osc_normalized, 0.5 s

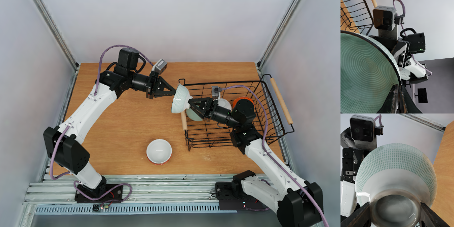R 258 -85 316, 42 91 2, 30 -12 -95, 46. L 272 -15 371, -22 -96 -17, -25 -11 96, 3. Camera -151 2 941, 51 -1 -86, -1 -100 1

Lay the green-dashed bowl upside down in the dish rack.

[-0.007, 0.001, -0.009, 0.002, -0.001, 0.001, 0.15, 0.007, 0.011, 0.005, -0.002, -0.002, 0.010, 0.39]
